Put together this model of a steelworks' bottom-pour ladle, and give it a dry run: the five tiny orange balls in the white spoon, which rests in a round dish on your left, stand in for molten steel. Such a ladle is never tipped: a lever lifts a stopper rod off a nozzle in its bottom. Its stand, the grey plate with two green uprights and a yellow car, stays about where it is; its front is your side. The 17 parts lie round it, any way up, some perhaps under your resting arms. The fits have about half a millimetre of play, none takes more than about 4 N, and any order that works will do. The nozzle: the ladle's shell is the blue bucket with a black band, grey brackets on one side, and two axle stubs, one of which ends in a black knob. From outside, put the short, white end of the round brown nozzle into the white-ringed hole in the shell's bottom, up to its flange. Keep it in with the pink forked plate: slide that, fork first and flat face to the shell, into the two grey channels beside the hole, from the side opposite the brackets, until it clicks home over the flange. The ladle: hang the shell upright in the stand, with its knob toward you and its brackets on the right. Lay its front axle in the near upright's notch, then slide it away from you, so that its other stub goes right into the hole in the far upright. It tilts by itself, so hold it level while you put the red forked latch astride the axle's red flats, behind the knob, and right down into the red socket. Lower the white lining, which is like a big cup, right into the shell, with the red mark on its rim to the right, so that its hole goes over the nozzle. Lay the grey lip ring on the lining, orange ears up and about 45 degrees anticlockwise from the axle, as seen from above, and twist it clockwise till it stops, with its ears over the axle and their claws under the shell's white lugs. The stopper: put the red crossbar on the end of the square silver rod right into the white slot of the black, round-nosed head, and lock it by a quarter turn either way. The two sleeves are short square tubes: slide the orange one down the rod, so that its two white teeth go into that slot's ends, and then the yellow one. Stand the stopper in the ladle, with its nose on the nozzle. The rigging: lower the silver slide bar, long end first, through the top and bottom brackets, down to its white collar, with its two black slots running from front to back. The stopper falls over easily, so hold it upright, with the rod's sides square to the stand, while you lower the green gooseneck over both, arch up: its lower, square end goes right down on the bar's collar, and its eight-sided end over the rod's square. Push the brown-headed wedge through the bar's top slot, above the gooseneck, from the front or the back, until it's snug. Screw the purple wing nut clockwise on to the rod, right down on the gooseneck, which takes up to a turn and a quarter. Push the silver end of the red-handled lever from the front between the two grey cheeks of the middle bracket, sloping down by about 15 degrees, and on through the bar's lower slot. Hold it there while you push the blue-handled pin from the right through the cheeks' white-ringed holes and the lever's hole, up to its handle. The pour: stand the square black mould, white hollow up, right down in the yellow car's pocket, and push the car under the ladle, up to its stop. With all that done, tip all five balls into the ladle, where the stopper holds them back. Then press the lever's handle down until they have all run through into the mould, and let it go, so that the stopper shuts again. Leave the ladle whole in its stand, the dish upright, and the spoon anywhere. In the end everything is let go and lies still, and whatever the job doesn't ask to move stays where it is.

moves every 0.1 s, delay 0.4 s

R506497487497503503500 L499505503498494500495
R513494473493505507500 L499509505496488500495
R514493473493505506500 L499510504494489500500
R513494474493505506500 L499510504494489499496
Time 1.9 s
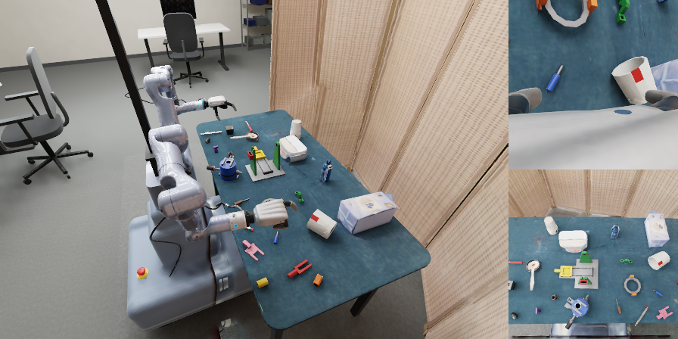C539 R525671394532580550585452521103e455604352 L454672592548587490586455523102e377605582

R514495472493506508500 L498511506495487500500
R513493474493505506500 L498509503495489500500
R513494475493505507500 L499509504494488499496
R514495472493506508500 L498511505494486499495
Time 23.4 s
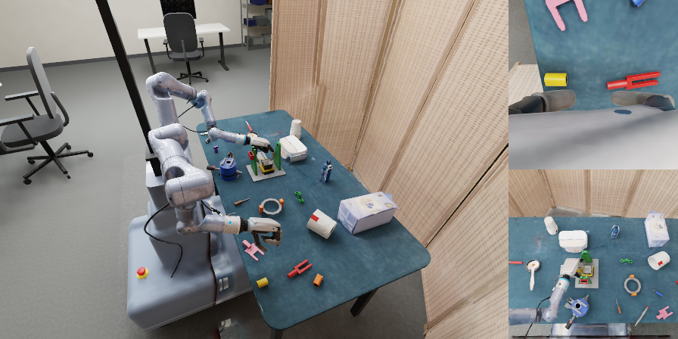C539 R515687373519595475588495547036e460599354 L512700517520588456598486516066e428630561

R485511513497494499500 L490499513504507500500
R485511513498495499500 L490499510504507500494
R481514516496493498500 L486498510504510500494
R474519522495491499500 L484499516506511499500
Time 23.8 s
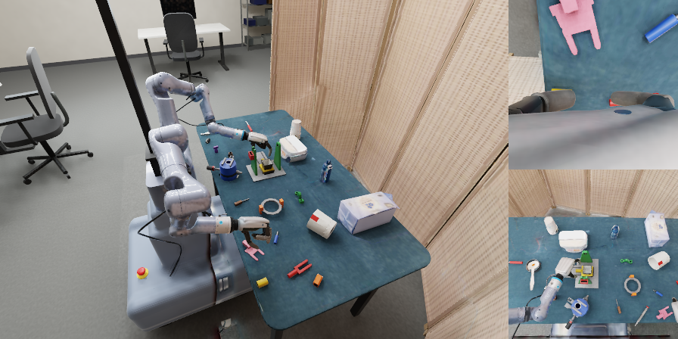C539 R507693379524593471583496556036e457609354 L508698523516589456599485506066e425624567

R485510513497494499500 L490500510505507500500
R485511513498495499500 L489501508505507500495
R481515516495493497500 L485499507505510500495
R474519522495491498500 L483500510507511499500
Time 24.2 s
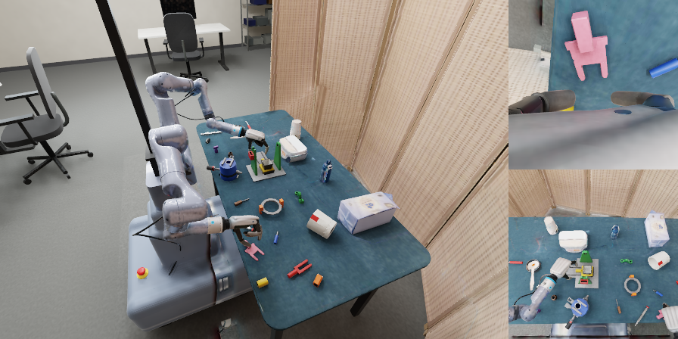C539 R499698386529590468577498564036e453618354 L503697527511591459598484493064e422619572

R484511513497494499500 L490501508505506499500
R495503504 L485501508505509499494
L477500510507514499494
L471501514511516499493
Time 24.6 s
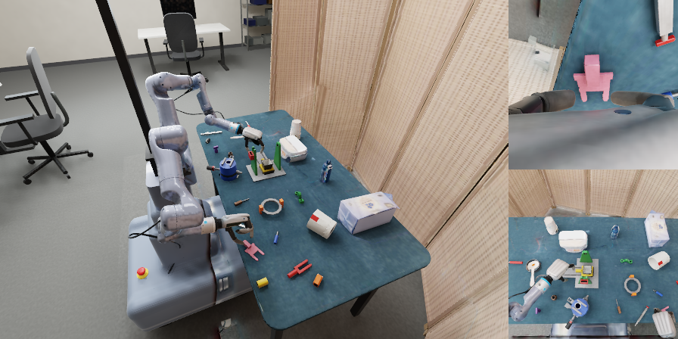C539 R492704392535587466570500571036e449625356 L497696530507593465597485479058e420614575

L470501513511516499500
L469501511510516498500
L469501510510516498500
L470503509509515499500
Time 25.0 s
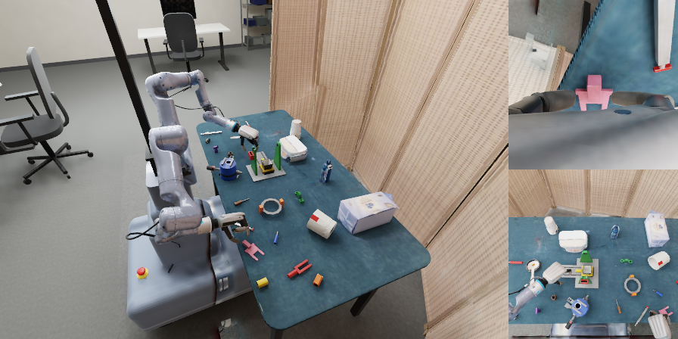C539 R489706394537587466568500574036e448628357 L490697533503596472592487463050e418609577

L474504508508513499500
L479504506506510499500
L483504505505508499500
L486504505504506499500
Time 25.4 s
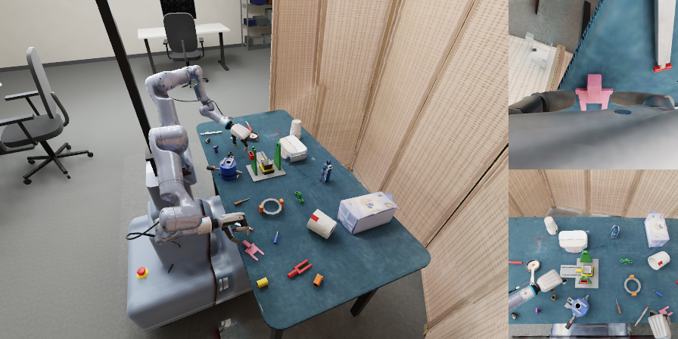C539 R489706394537586466568501574036e448628357 L476697536499599486581492441046e417603579

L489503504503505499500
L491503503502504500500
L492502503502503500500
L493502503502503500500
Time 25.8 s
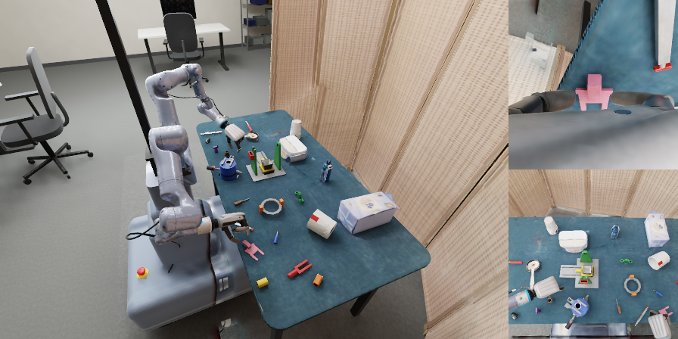C539 R489706394537586466568501574036e448628357 L468699538499600495572497430046e416601580

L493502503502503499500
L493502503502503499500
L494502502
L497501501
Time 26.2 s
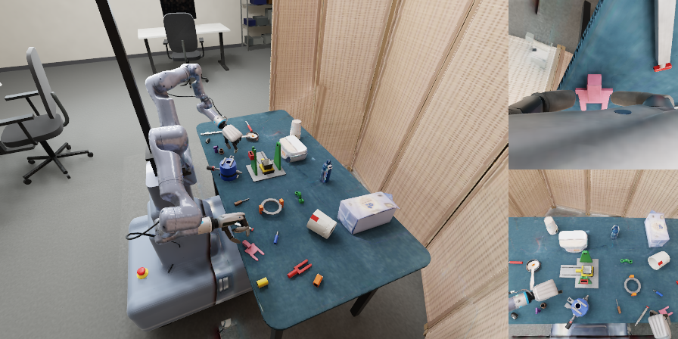C539 R489706394537586466568501574036e448628357 L465700539500600498568499426046e416601580

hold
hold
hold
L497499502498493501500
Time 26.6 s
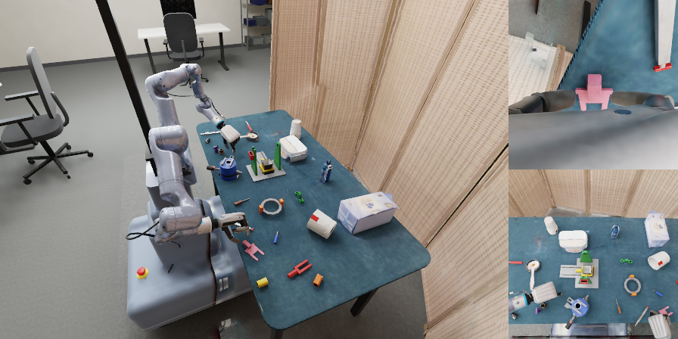C539 R489706394537586466568501574036e448628357 L462701540500600500565500424046e415601580

L494498503497485502500
L493497504496481502500
L493497504495481502500
L493497504495481502500
L493498504495481502500
L493498504495481502500
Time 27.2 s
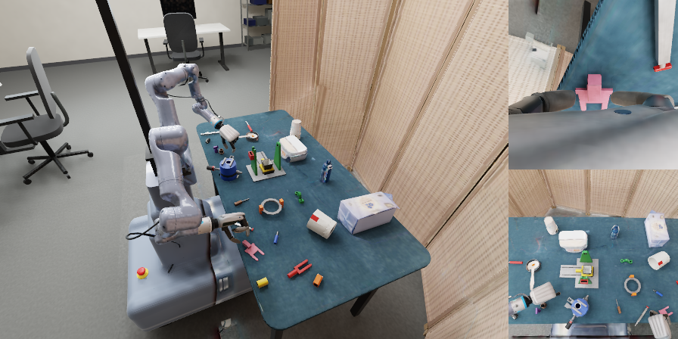C539 R489706394537586466568501574036e448628357 L461701540500600498574499433046e411601581

L492499505495481502500
L492499504495481502500
L493499504495482502500
L493499504494481501500
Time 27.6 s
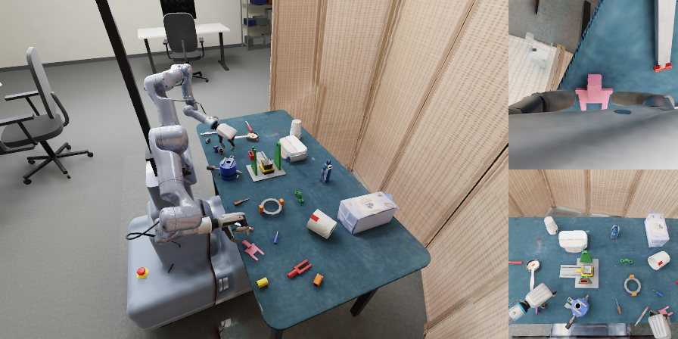C539 R489706394537586466568501574036e448628357 L458700542499600492589497455046e402603583

L492500505495481501500
L491501506495481501500
L492501507495481501500
L492502507495483501500
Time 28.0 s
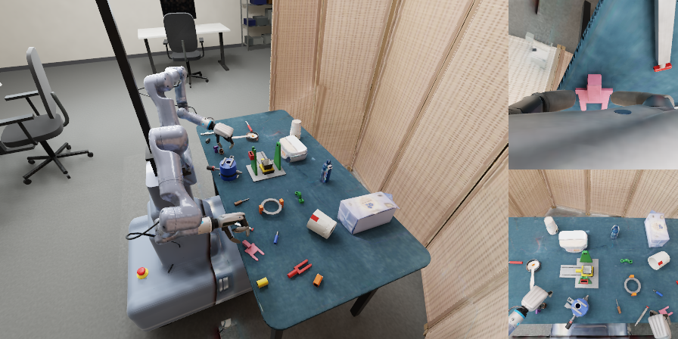C539 R489706394537586466568501574036e448628357 L454699545500599486598497480045e393607583

L493502506495485500500
L494502506497488500500
L495502505497490501500
L496501504497491501500
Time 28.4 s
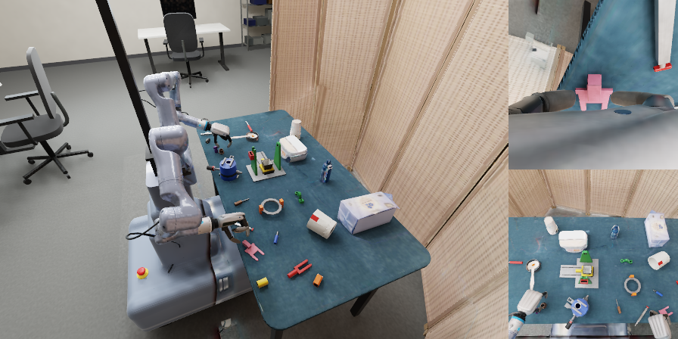C539 R489706394537586466568501574036e448628357 L451700547503598481600498506045e385612582

L496502505498491500500
L496502504498491500500
L497501503498494500500
L499500501499497500500
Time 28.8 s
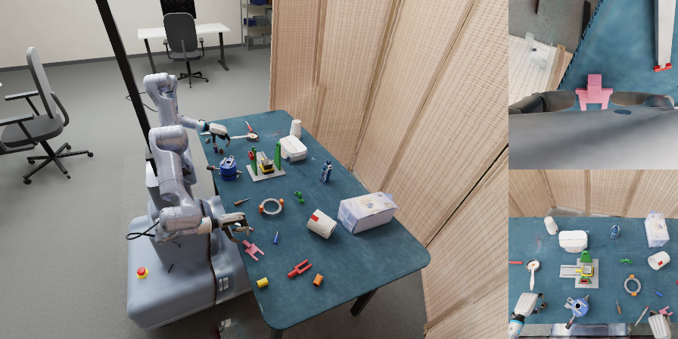C539 R489706394537586466568501574036e448628357 L448701550506597477598499522045e381616580

hold
hold
hold
hold
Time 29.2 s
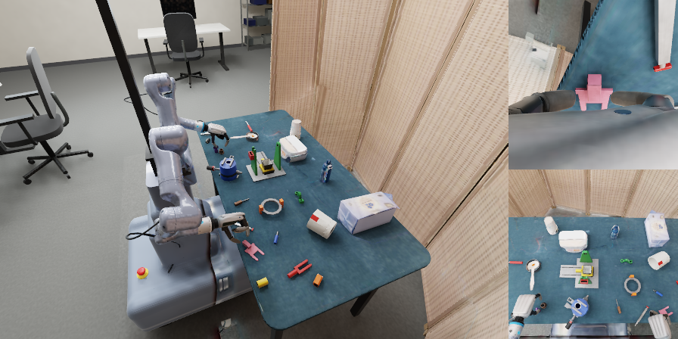C539 R489706394537586466568501574036e448628357 L446701551508597476595500531045e378619578

L501506498
L501511497
L500512497
L500510498500499500500
L500508498
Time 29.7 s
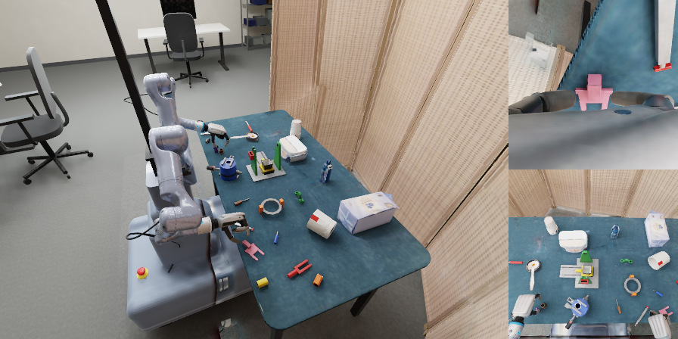C539 R489706394537586466568501574036e448628357 L447702551508597476595500532045e378620578

L501507499
L501504500
L500505499
L501507498
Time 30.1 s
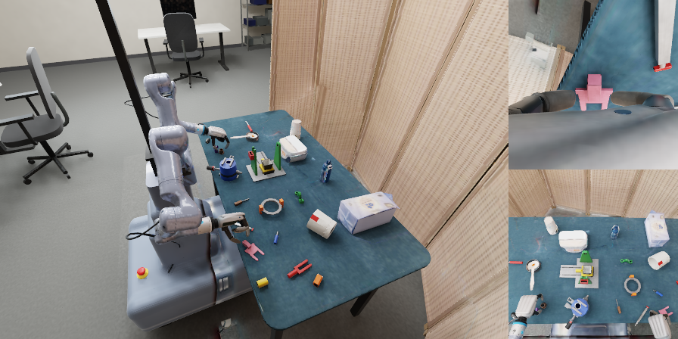C539 R489706394537586466568501574036e448628357 L447706550508597476595500532045e379623576

L501506499
L500503499
hold
L500501500500500500484
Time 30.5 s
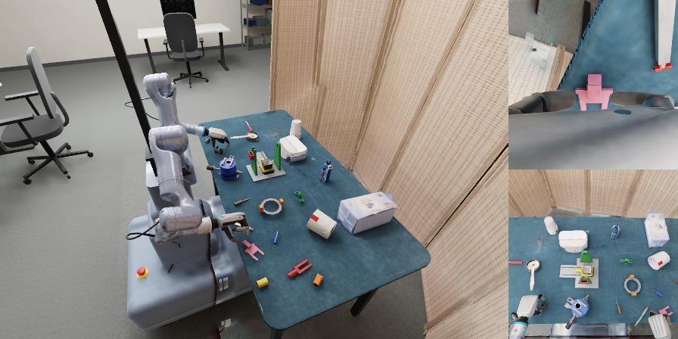C539 R489706394537586466568501574036e448628357 L447708549508597476594500533045e379625576

L500501500500500500484
hold
hold
hold
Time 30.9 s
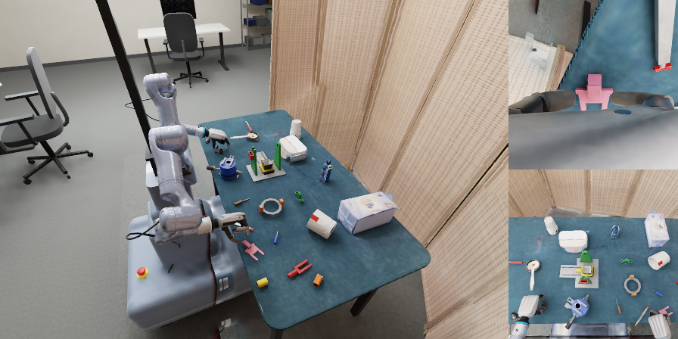C539 R489706394537586466568501574036e448628357 L447709549509597476594500533040e379626575

hold
hold
L500500500500500500495
L500500500500500500495
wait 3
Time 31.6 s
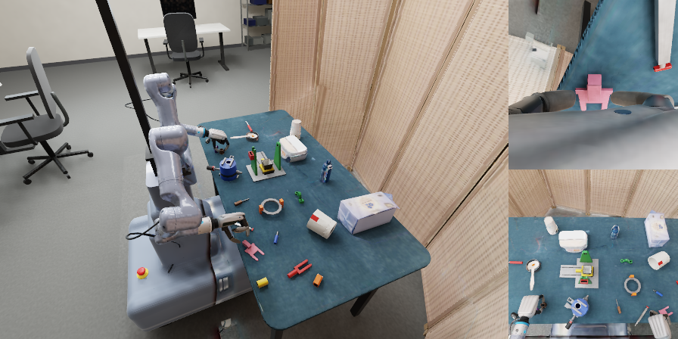C539 R489706394537586466568501574036e448628357 L447709549509597476594500533027e379626575

hold
L500500500500500500479
L500500500500500500479
L500500500500500500482
L500500500500500500482
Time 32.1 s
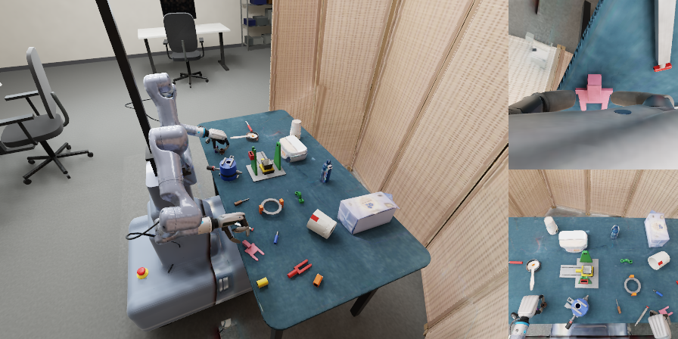C539 R489706394537586466568501574036e448628357 L447709549509597476594500533025e379626575

L500500500500500500482
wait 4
R502505498
R504509497
R504510497501501500500
R503508498
R502506498
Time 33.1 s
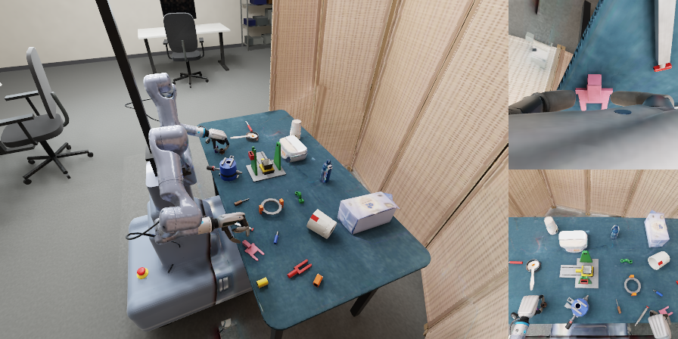C539 R489706394537586466568500574036e448629357 L447709549509597476594500533024e379626575

R503506498
R503506497
R504506497
R503505498
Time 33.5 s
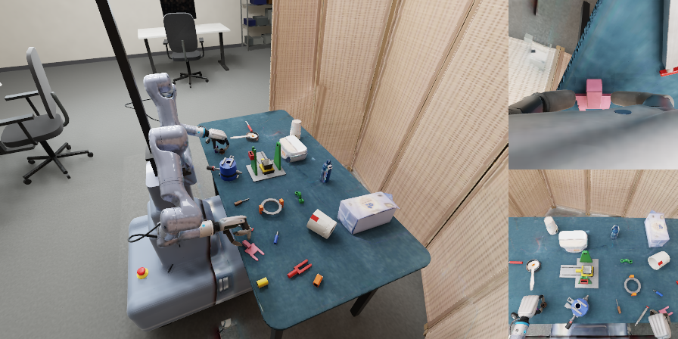C539 R491709393537587466568500573036e448630358 L447709549509597476594500533024e379626575

R502503500
hold
hold
hold
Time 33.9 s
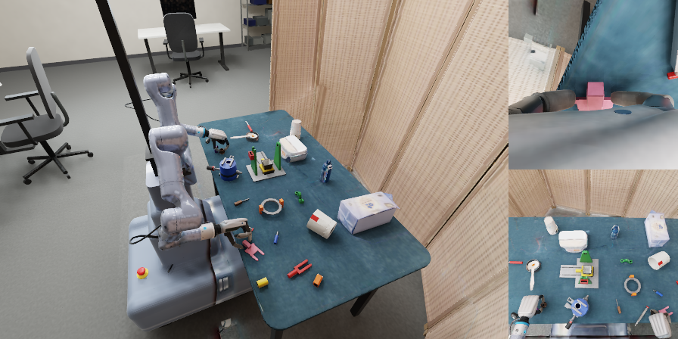C539 R492711391537587466568500573036e448631358 L447709549509597476594500533024e379626575

R500501500
R500502500
R500502500
R500502500
R500500500
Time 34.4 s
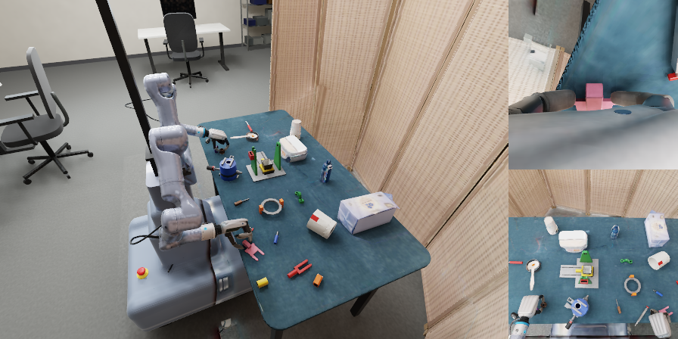C539 R492712391537587466568500573036e448631359 L447709549509597476594500533024e379626575

hold
hold
hold
hold
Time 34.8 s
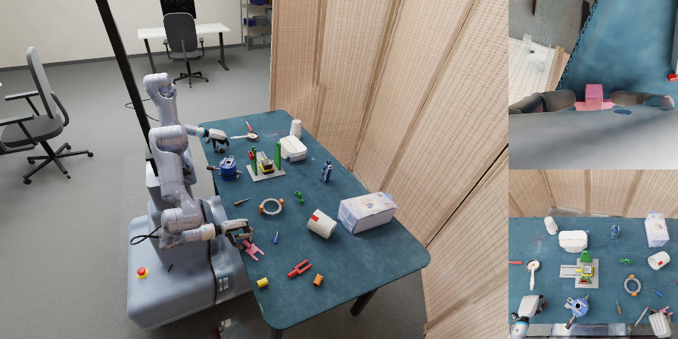C539 R492712391537587466568500573036e447632359 L447709549509597476594500533024e379626575

hold
R500499500
R500500499500500500484
R499501498500500500484
R499501499500500500490
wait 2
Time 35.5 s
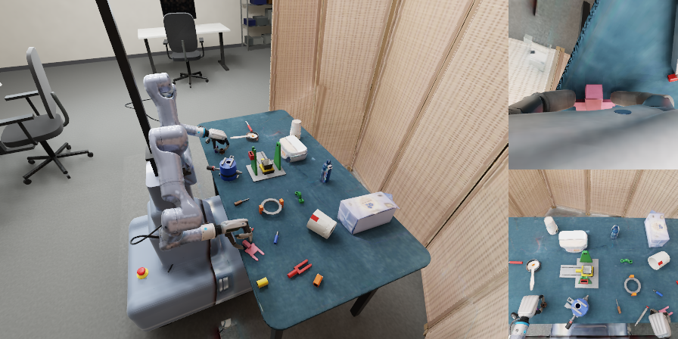C539 R492712391536587466568500573031e448632359 L447709549509597476594500533024e379626575

hold
hold
hold
R500500500500500500489
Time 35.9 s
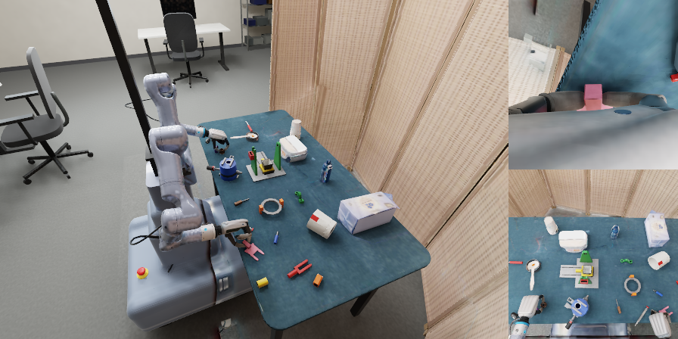C539 R492712391536587466568500573015e447632359 L447709549509597476594500533024e379626575

R500500500500500500489
R500500500500500500491
R500500500500500500491
R500500500500500500491
hold
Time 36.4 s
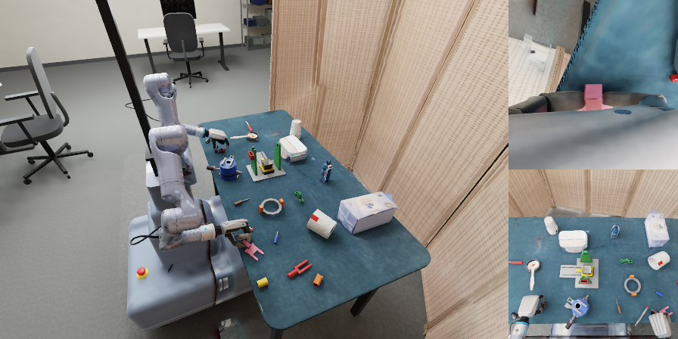C539 R492712391536587466568500573015e447631358 L447709549509597476594500533024e379626575

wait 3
R500489500 L500487500
R500477500 L500474500500501500490
R505468501 L502475496500507500490
R508466502 L504482492500513500490
R508471502 L503488490500512500490
R504485501 L503489489500514500490
R501496501 L505489486500518500490
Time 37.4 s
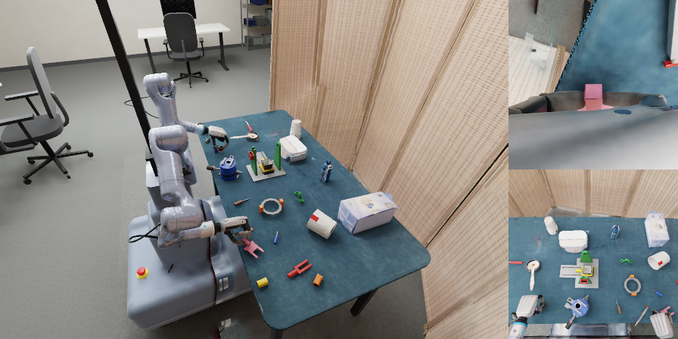C539 R492707391536587466568500573015e449627357 L447703548508597475595500531024e379622577

L506488486501520500490
L505488486501519500490
L505488487501519500490
L505488487501519500490
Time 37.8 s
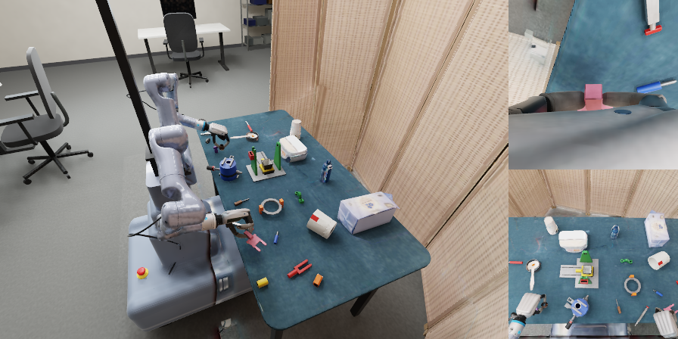C539 R494698392536587466568500573015e452620355 L449698544503596473599500512024e384613581

L505489487501520500490
L505490487501520499490
L505490487502520499490
L505490487502520500490
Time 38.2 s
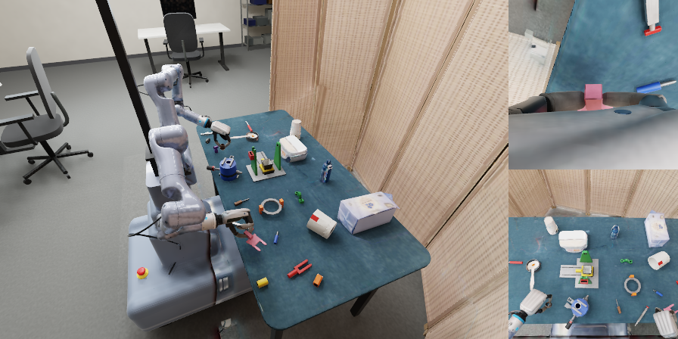C539 R494698392536587466568500573015e452620355 L451693538496596472599500485024e392602584

L506490487501519499490
L506491487501519499490
L505492486502520499490
L506492487502520499490
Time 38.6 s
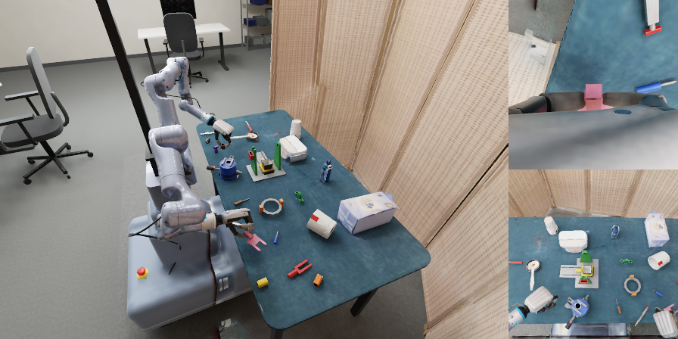C539 R494698392536587466568500573015e452620355 L454688531489596474591499459024e401593584

L506492487501520499490
L507491486501520498490
L506491485500520498490
L506492484500520499490
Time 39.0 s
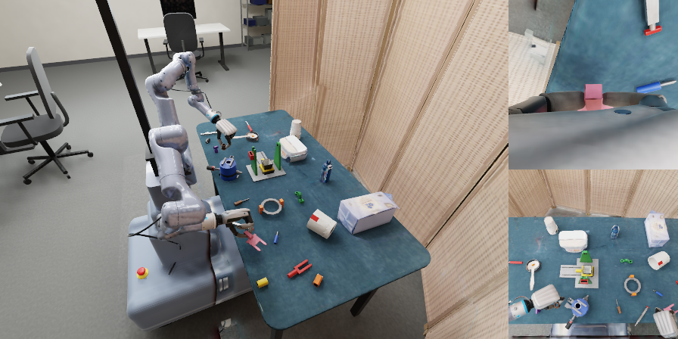C539 R494698392536587466568500573015e452620355 L456685525482596478577499436024e411587581

L506493485501519499490
L506493484500519499490
L505494484500520499490
L505496484500520498490
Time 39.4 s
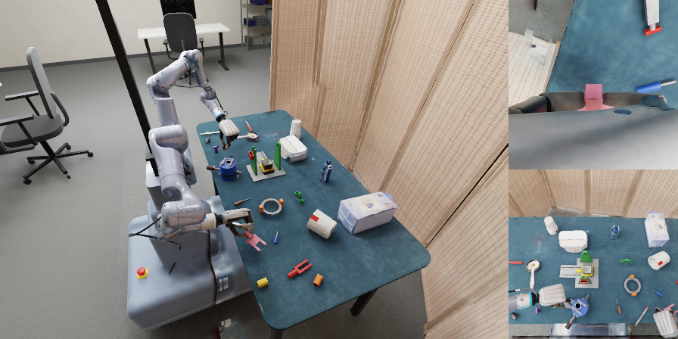C539 R494698392536587466568500573015e452620355 L458681520477596483557499418024e422584576

L505498483500520499490
L505499483500520499490
L505501483499520499490
L505503483499519499490
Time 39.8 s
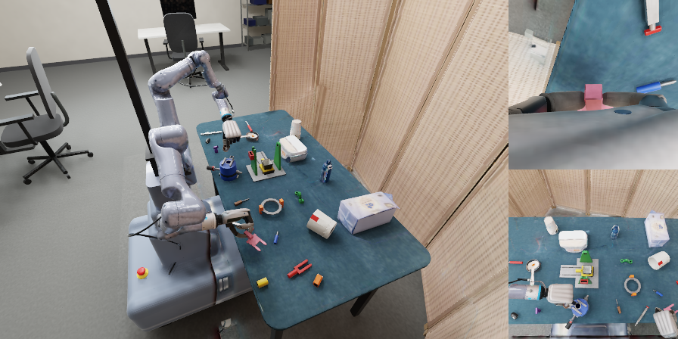C539 R494698392536587466568500573015e452620355 L461679513474596490533499405024e432584569

L504507484500518499490
L503508487500516499490
L502507490500512499490
L501507494500506500490
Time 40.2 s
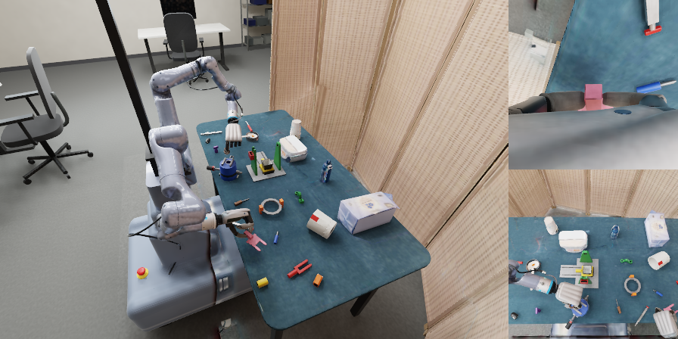C539 R494698392536587466568500573015e452620355 L463679507473596497506498400024e442589560

L500507497
L499507499
L499507500
L499507500499501500490
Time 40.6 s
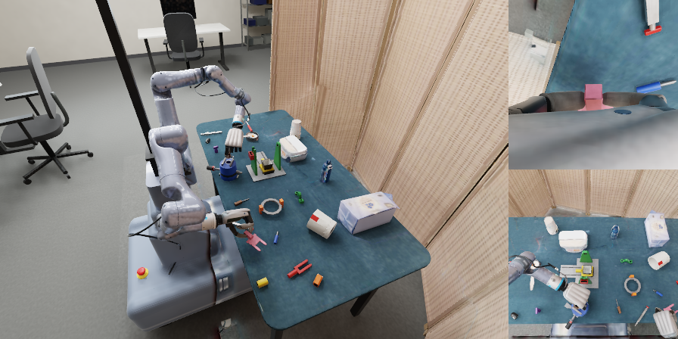C539 R494698392536587466568500573015e452620355 L465682502474596502487498401024e448596553

L499507500
L499504500
hold
hold
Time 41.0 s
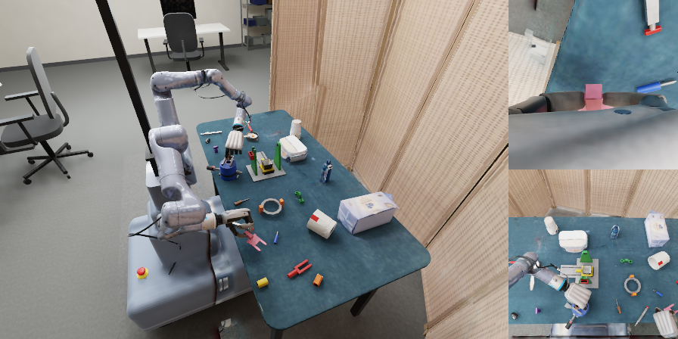C539 R494698392536587466568500573015e452620355 L465685501474596502486498401024e448599551

hold
L498503500
L499506500
L499505500
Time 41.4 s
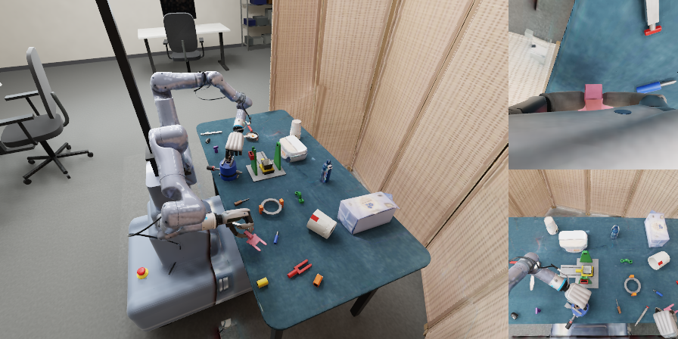C539 R494698392536587466568500573015e452620355 L465686501474597501486498401024e448602551

L500503500
L500503500
L499503500
L499503500
L500503500
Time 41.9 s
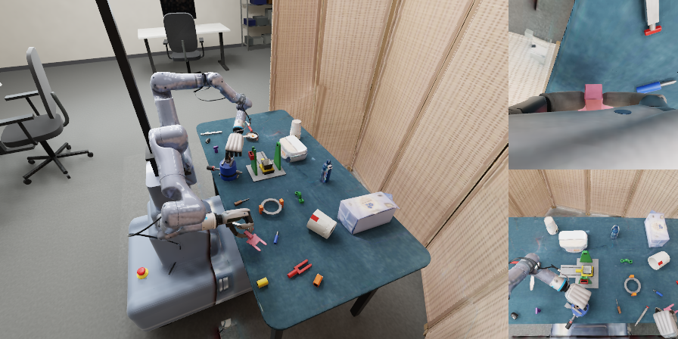C539 R494698392536587466568500573015e452620355 L465688501474596501485497401024e448603551

L500503500
L500500500
hold
hold
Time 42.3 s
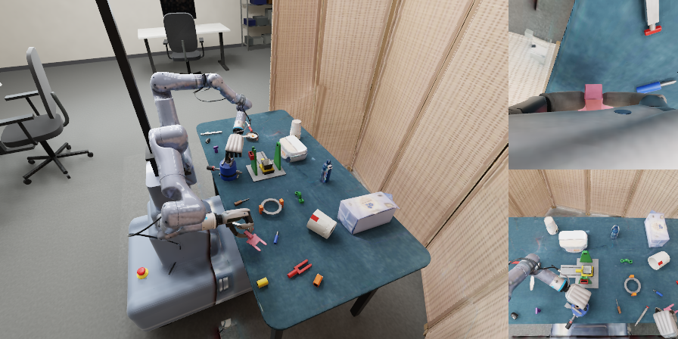C539 R494698392536587466568500573015e452620355 L465689501474596501485497401024e448604551

hold
L500499500
L500497500
L501497499
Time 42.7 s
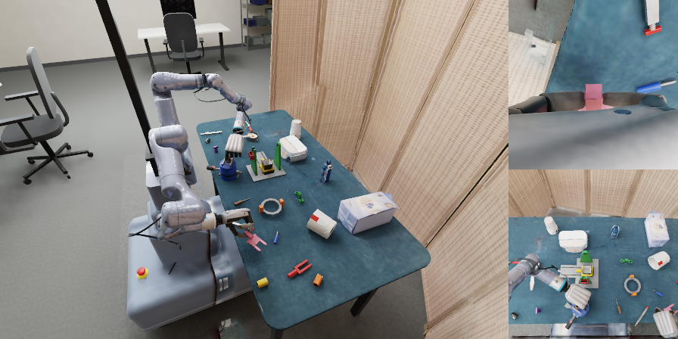C539 R494698392536587466568500573015e452620355 L465689501473596501486497401024e448605551

L502499498
L502500498
L502500499
hold
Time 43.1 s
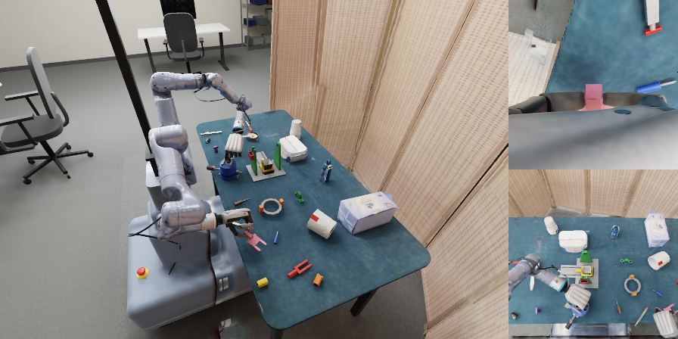C539 R494698392536587466568500573015e452620355 L464688501473596501485497401024e448604551

hold
hold
hold
hold
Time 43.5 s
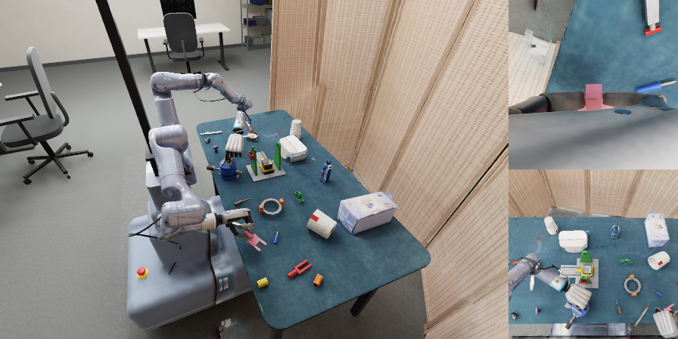C539 R494698392536587466568500573015e452620355 L465689501474596502485498401024e448604550

L500500499
L500502499
L500503500
L500504500
L500500500
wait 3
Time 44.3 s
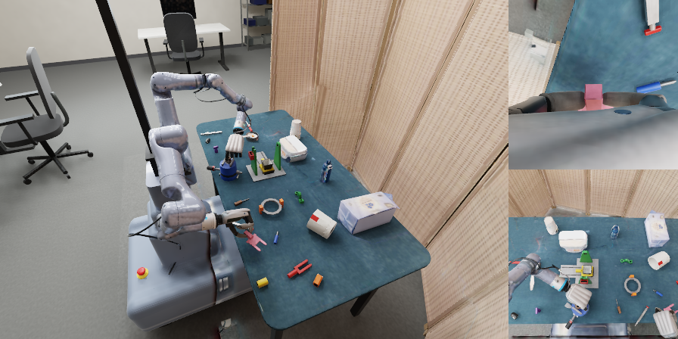C539 R494698392536587466568500573015e452620355 L465689501474596501485497401024e448605550

hold
L500499500
L500498500
L500499503
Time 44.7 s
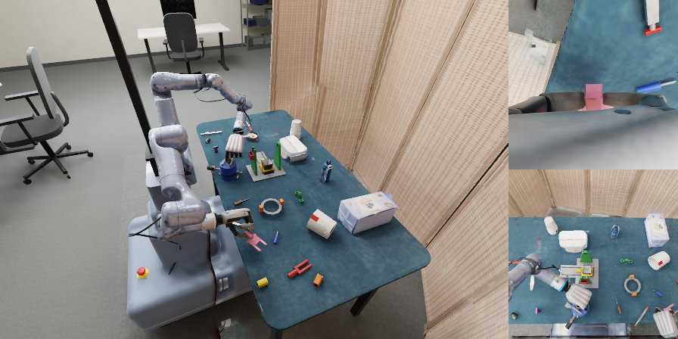C539 R494698392536587466568500573015e452620355 L465688501473596501486497401024e448604550

L499500506
L499500505
L499500502
hold
hold
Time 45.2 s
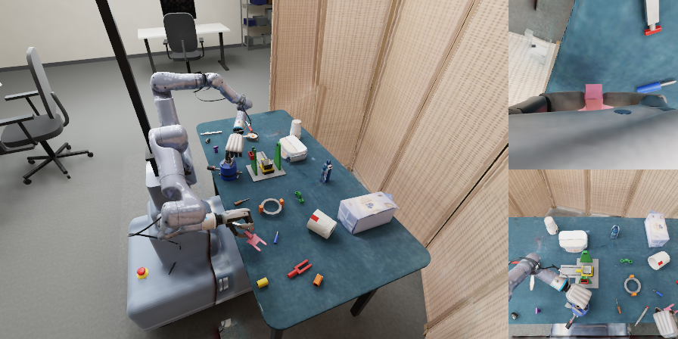C539 R494698392536587466568500573015e452620355 L465688501474596501485497401024e448604550

L500501501
L500502501
L499504500
L499504500
L499504500
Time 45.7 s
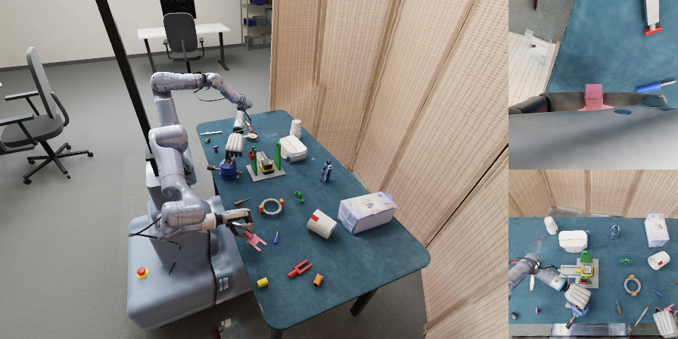C539 R494698392536587466568500573015e452620355 L465688502474597501485497401024e448604551

L500500500
hold
hold
hold
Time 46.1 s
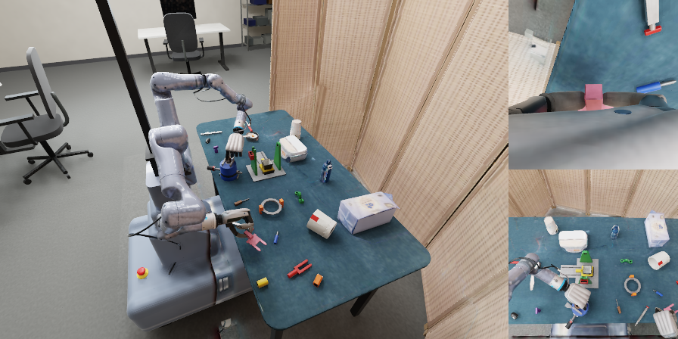C539 R494698392536587466568500573015e452620355 L465689502474597501485497401024e448605551

hold
L499500499
hold
hold
